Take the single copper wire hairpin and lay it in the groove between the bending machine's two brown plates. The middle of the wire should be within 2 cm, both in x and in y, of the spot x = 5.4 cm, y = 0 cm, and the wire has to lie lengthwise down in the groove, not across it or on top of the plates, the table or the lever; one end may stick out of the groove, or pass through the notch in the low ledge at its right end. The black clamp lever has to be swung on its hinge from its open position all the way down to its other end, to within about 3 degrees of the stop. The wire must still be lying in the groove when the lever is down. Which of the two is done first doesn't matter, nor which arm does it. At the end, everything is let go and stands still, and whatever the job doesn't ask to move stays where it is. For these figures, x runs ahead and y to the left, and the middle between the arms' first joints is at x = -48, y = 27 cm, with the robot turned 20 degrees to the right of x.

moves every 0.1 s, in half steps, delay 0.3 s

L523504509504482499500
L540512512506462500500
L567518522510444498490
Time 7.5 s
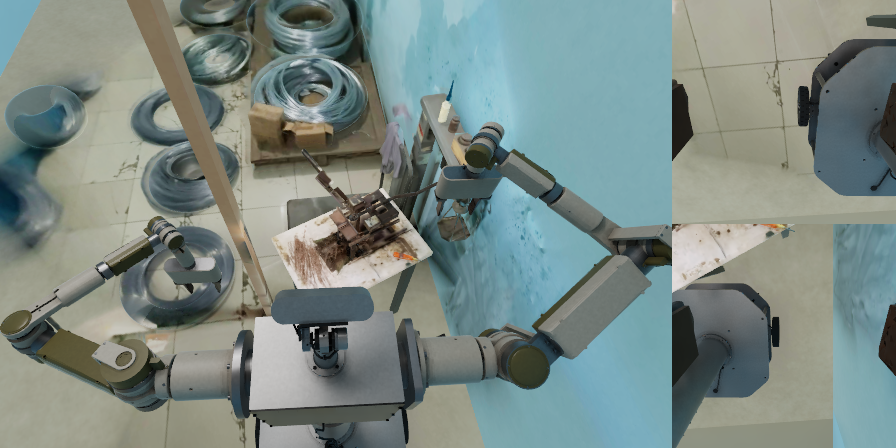C557 R586726406500600502600500504084 L392802377500600497600501505084

L586524530512430497490
L595526532513426495490
L601526534514422490492
L601526534513422486490
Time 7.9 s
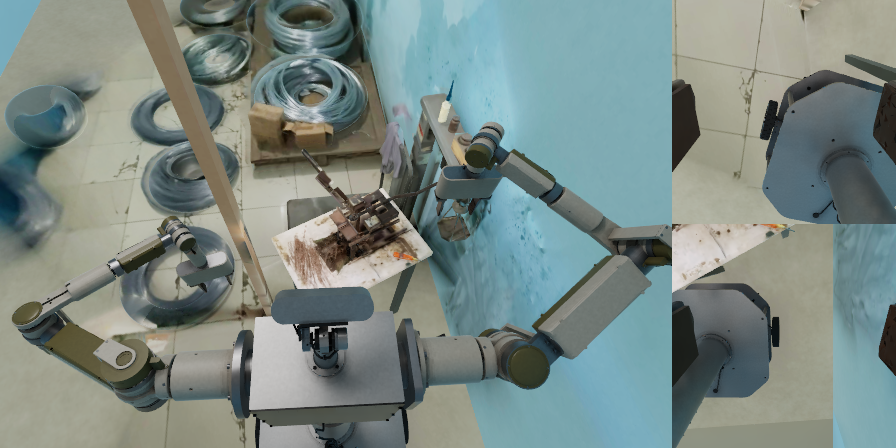C557 R586726406500600502600500504084 L403804383501600504592497540077

L602526536513422484491
L598528543512422483490
L595528550514422480492
L585530557511422479490
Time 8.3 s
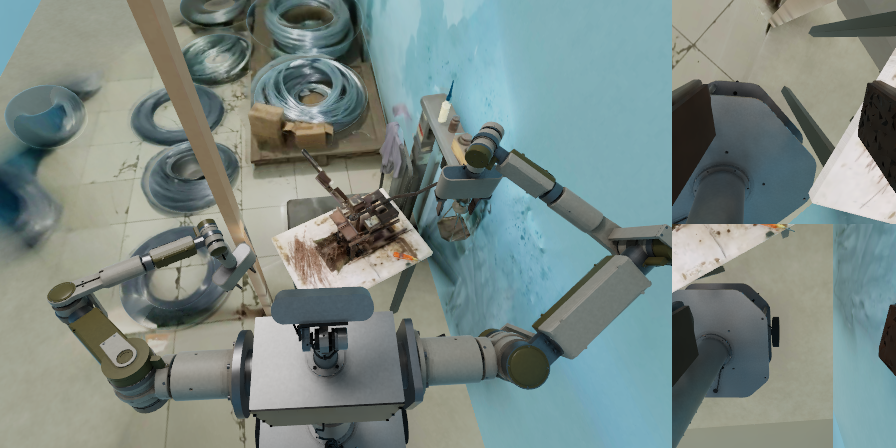C557 R586726406500600502600500504084 L425808391504598517550483585063

L580532562510424475492
L571534577512424472490
L565536585511424470491
L554538592509428469490
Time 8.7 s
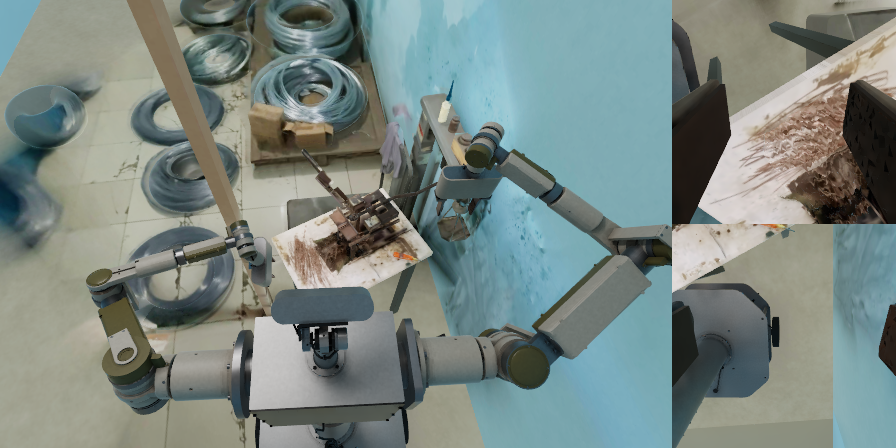C557 R586726406500600502600500504084 L445813404506595530488471595049

L547538595508432467492
L541540597508434465492
L539542597508436465493
L527544592507446471495
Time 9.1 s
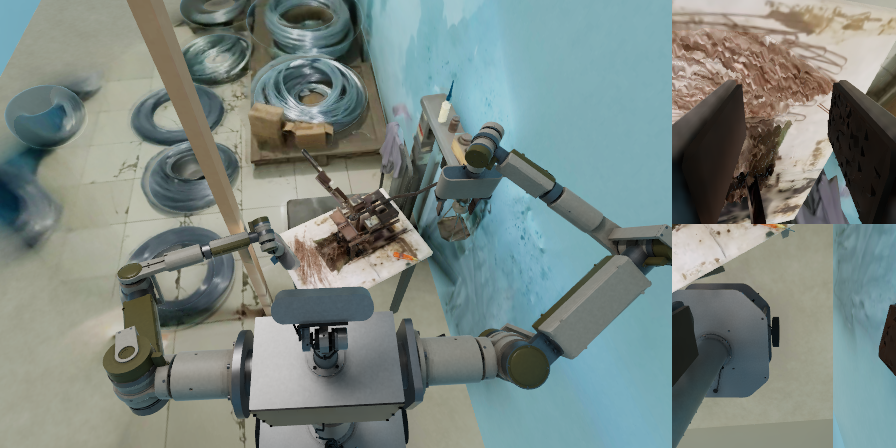C557 R586726406500600502600500504084 L458819422509591541438473573036

L517548584504458476500
L507542562501470481500
L502534541501480487500
L493522520499488496500
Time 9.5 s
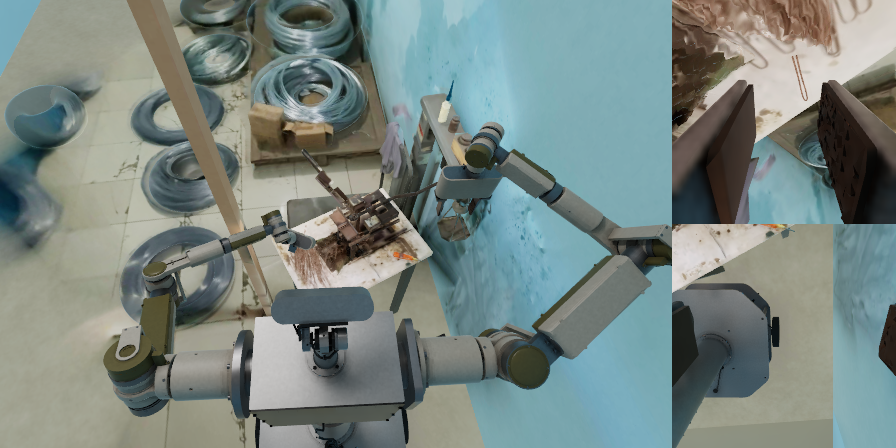C557 R586726406500600502600500504084 L467827447511585552405493530027

L494510500
L495506497
L493508498
L493508496
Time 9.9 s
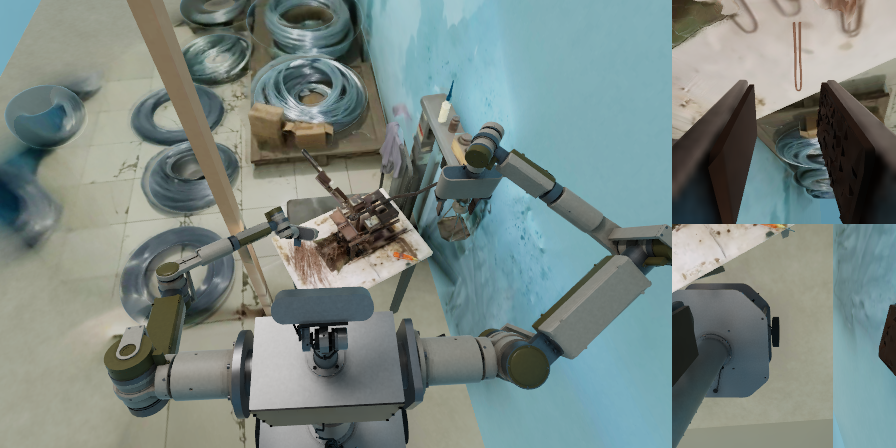C557 R586726406500600502600500504084 L468832455511583555402501518026

L493508496
L496506499
L498504499
hold
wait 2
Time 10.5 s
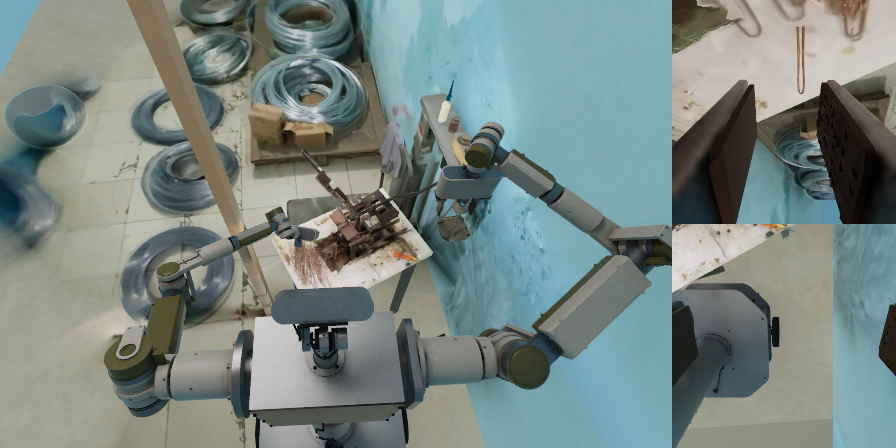C557 R586726406500600502600500504084 L468832455510583554402501518026

L495520514500496500500
L491542529500490500500
L491550529500490500494
L494548526500490500494
L500536515
L504526507
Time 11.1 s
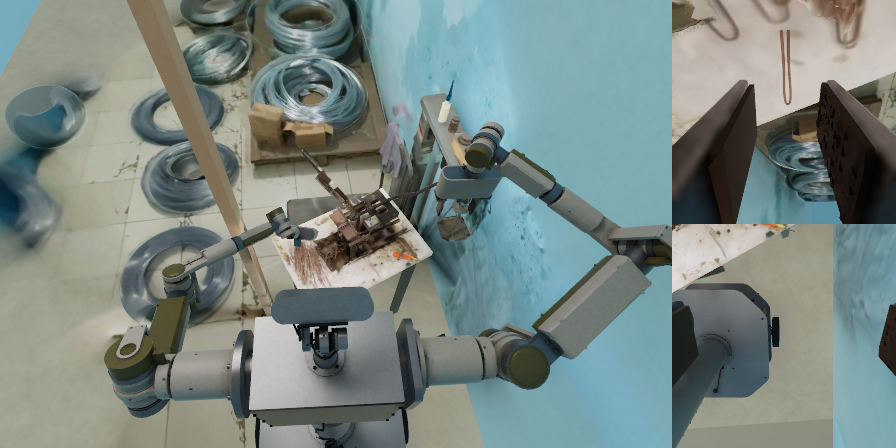C557 R586726406500600502600500504084 L466838459508583555401500513024

L499516504
L500504500
hold
hold
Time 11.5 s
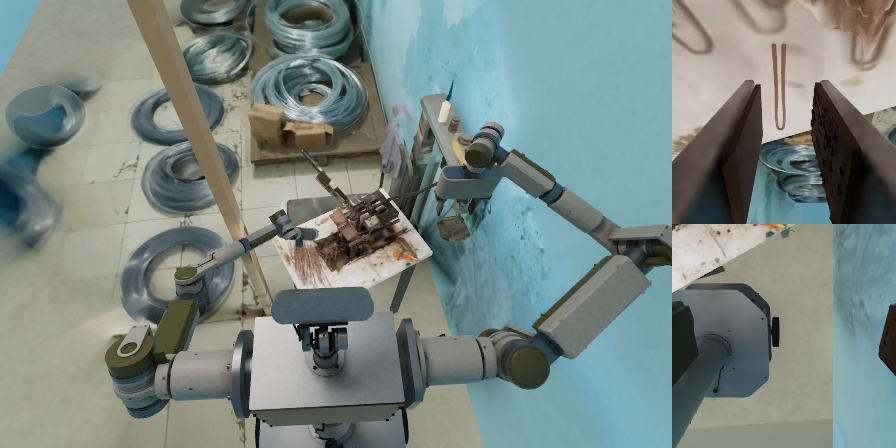C557 R586726406500600502600500504084 L466845462506583555400501509021

hold
L502502500
L504502499
L504500499
L504500499
L504502499
hold
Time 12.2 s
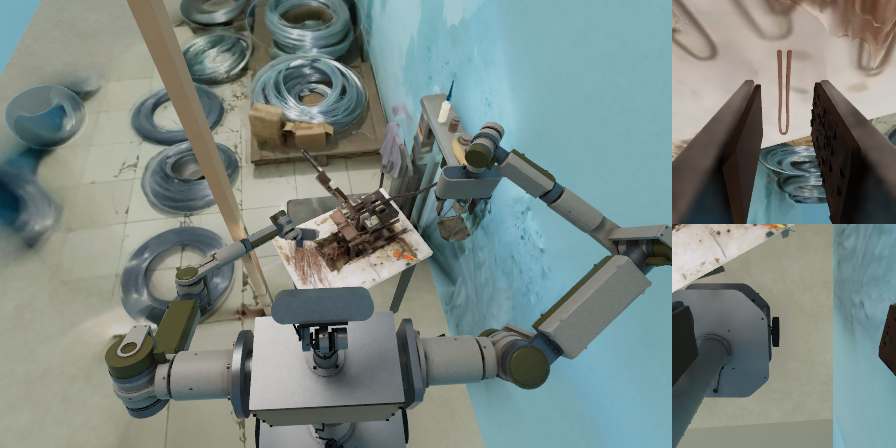C557 R586726406500600502600500504084 L467845462506583555400501510021

hold
L500502500
hold
hold
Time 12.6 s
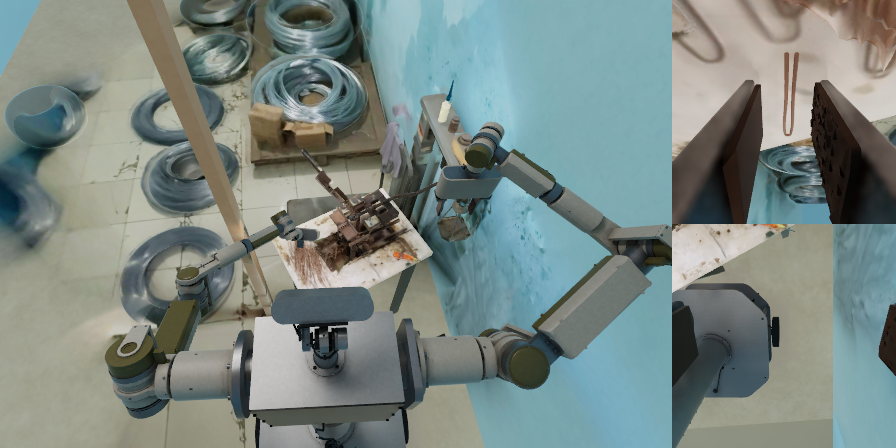C557 R586726406500600502600500504084 L467846462506583555400501510021

L500502500
hold
L502502500
L500502500
L500504500
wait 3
L500498500
hold
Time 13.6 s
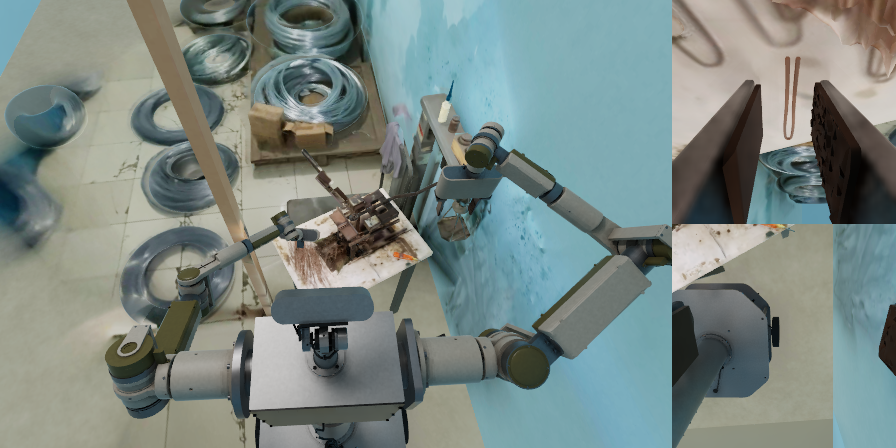C557 R586726406500600502600500504084 L467846462506583555400501510021

L500500498500500500479
L500500500500500500479
hold
hold
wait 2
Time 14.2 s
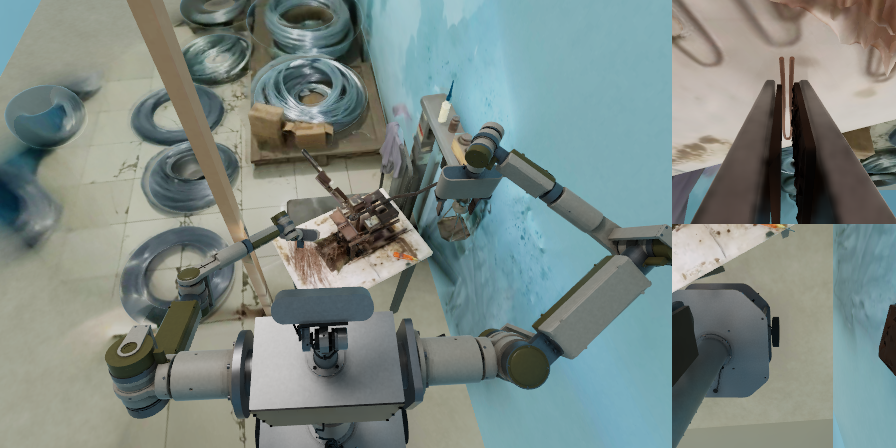C557 R586726406500600502600500504084 L467846462506583555400501510004

L501470489500506500508
L505442478500512500500
L511412470498524500500
L520392464498534500500
L528382464500542500500
L530382464498548500500
L538386464500550500500
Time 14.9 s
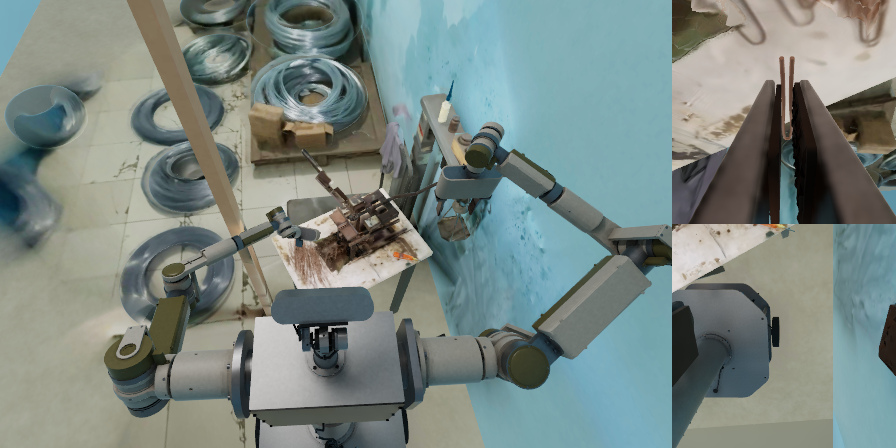C557 R586726406500600502600500504084 L470836456511584553402501520004

L541386465502552500500
L562396466501552498500
L578406472503550497500
L587438478502544500500
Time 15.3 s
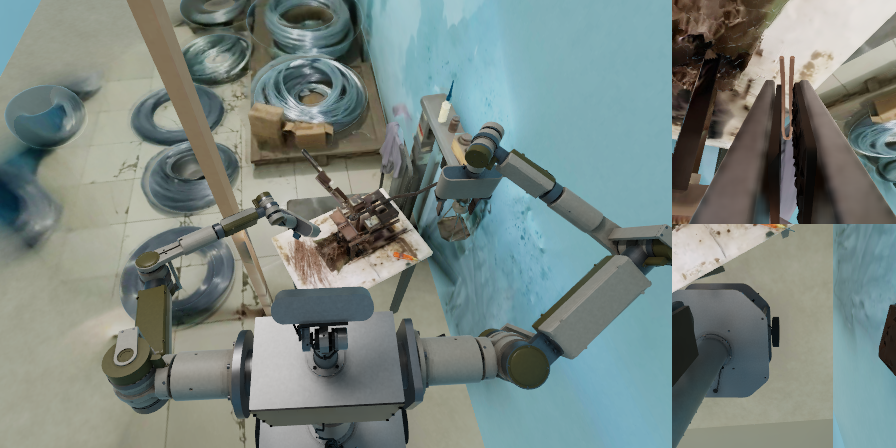C557 R586726406500600502600500504084 L477811448529585545416500554004

L593466483500536498500
L562504491501518498500
L532532496
L512524497
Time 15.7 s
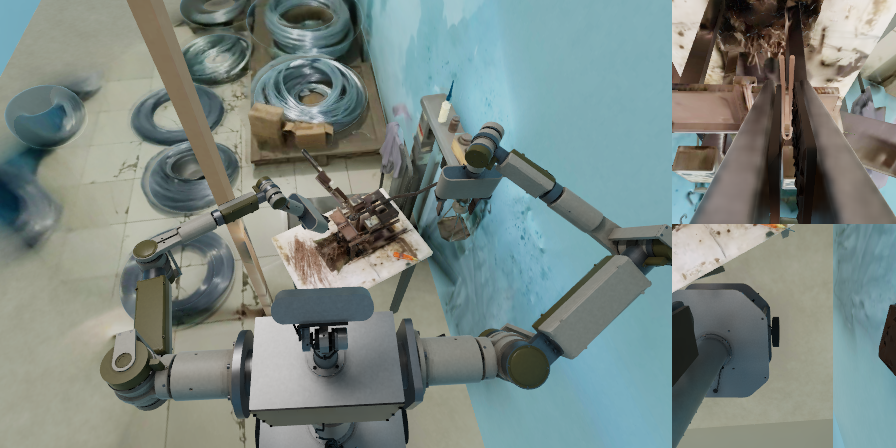C557 R586726406500600502600500504084 L495791440545584531445499584004

L503506497
hold
hold
L501504504
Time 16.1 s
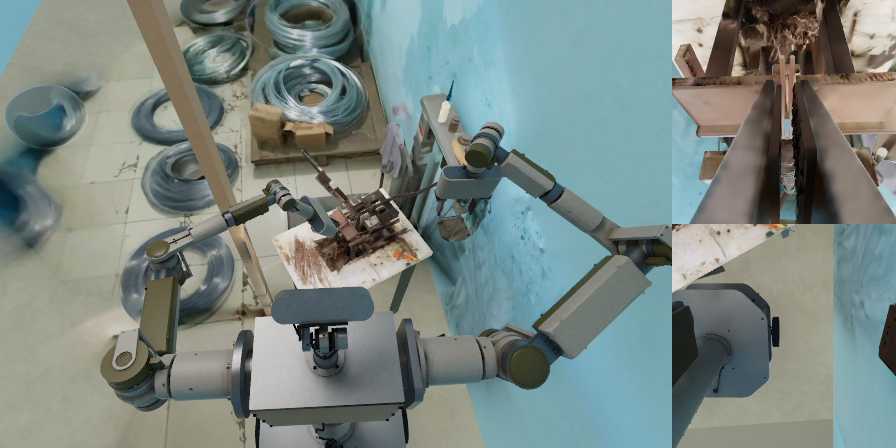C557 R586726406500600502600500504084 L501795439547584528449499586004

L501510506
L502510501
L502508501
L502504501
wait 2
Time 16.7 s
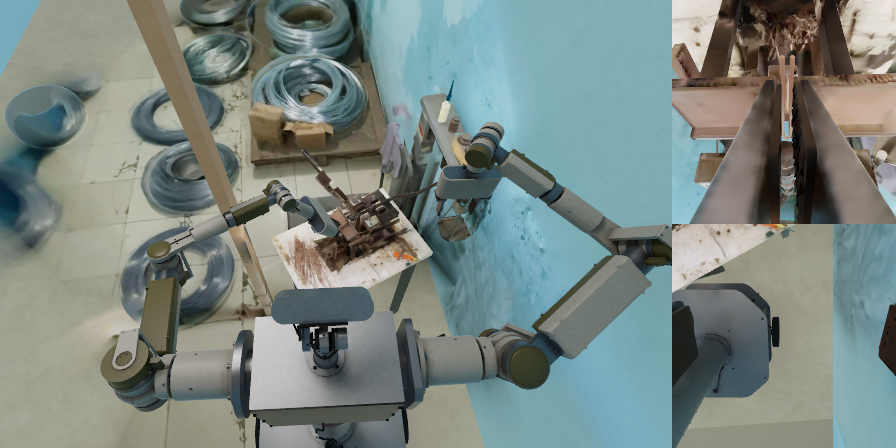C557 R586726406500600502600500504084 L502796440547583529449500586004

hold
L502506500500502502500
L501514498
L503512497
L503508497
L502504500500500500514
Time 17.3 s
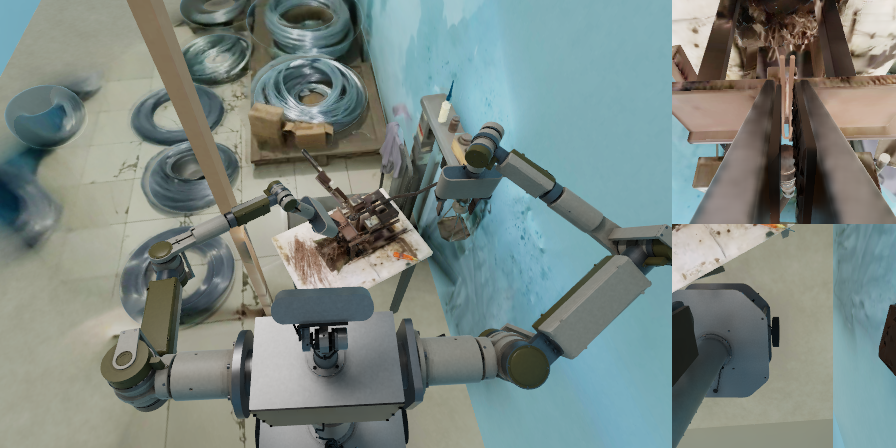C557 R586726406500600502600500504084 L502797440547584528450499586004

L500502500500500500512
hold
hold
hold
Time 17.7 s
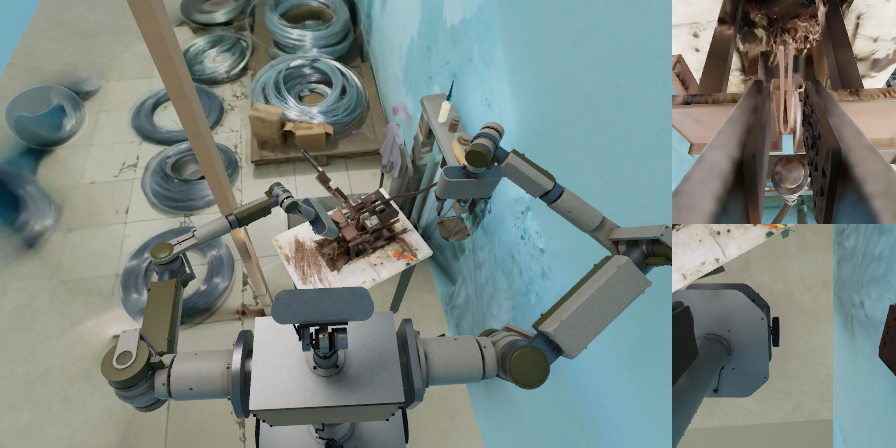C557 R586726406500600502600500504084 L503799439547584528450499586015

hold
L500498500
hold
L498488499498500500507
L495478495498500500508
L493472498500500500513
L491470498502500500510
L496482499
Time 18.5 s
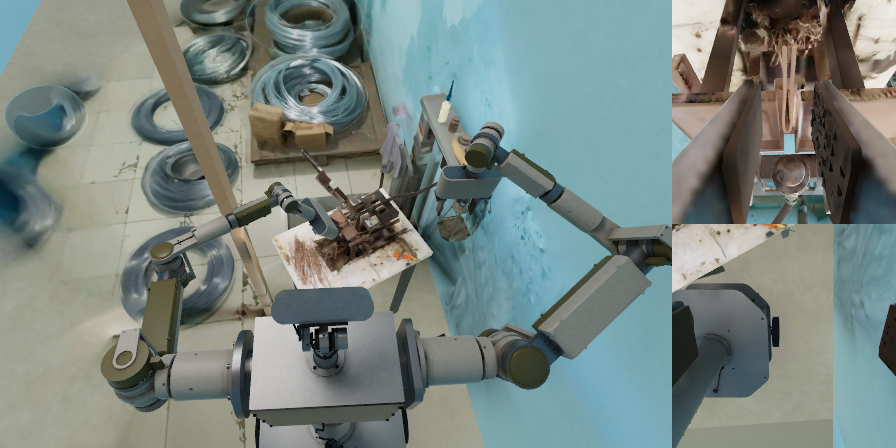C557 R586726406500600502600500504084 L503799439547584528450500586021

L498494499
hold
hold
hold
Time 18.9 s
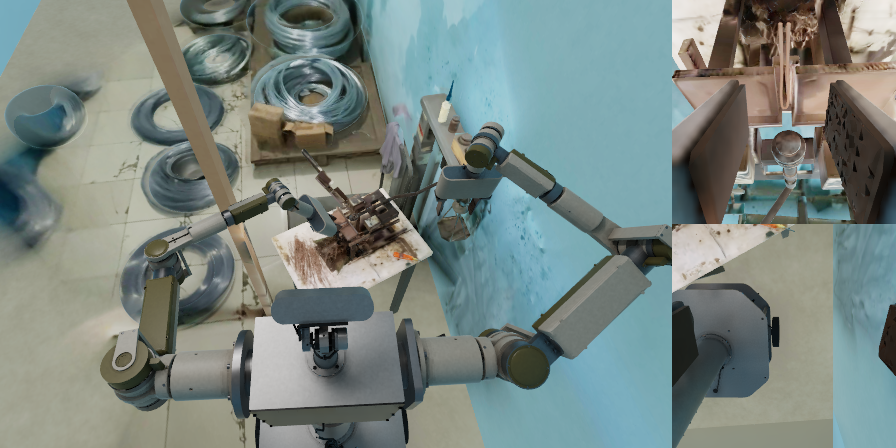C557 R586726406500600502600500504084 L501793439547584528450499587033

hold
L490480519519514520511
L483462539540530537511
L483452554549540545515
L477452564553542553513
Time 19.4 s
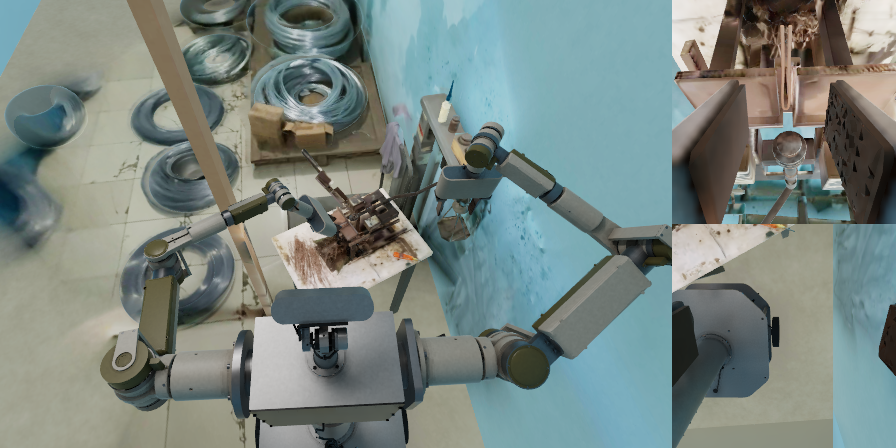C557 R586726406500600502600500504084 L501793438547584528450499587033

L475466581553544553513
L472480594553544553510
L468494603552542551510
L466504610550540549508
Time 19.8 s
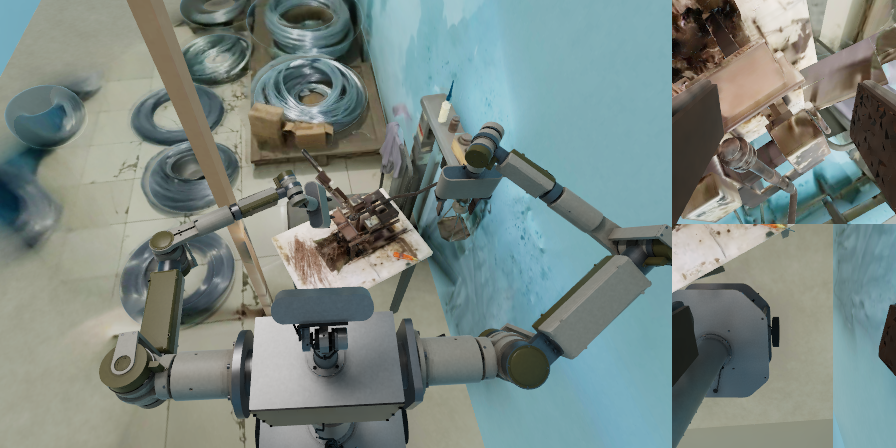C557 R586726406500600502600500504084 L495784452526582551489450586060

L464510610546534550509
L464510612547532554507
L469508607536524545505
L476508599527518532500
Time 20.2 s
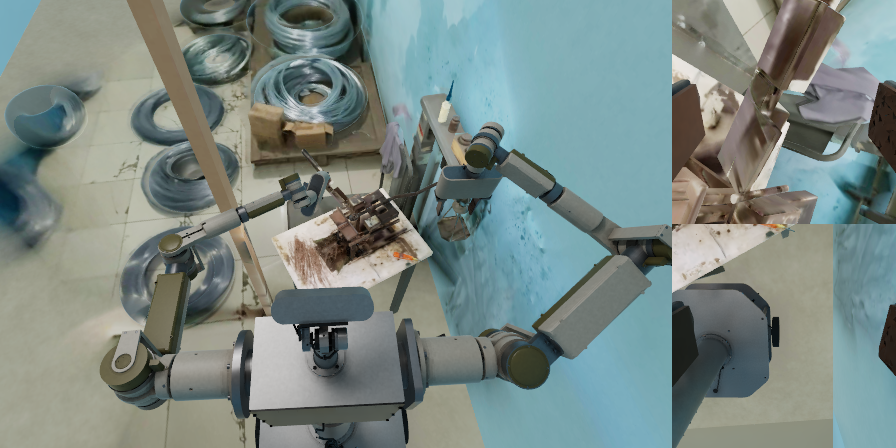C557 R586726406500600502600500504084 L488782476516564575539426555076

L482506577518512520500
L490506552509506512500
L495502528506502507500
L503500503
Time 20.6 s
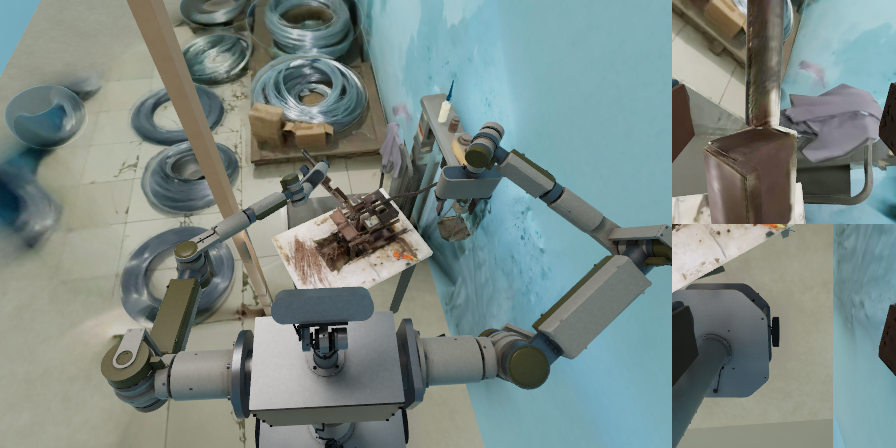C557 R586726406500600502600500504084 L482783498514548587568432527083

hold
hold
hold
hold
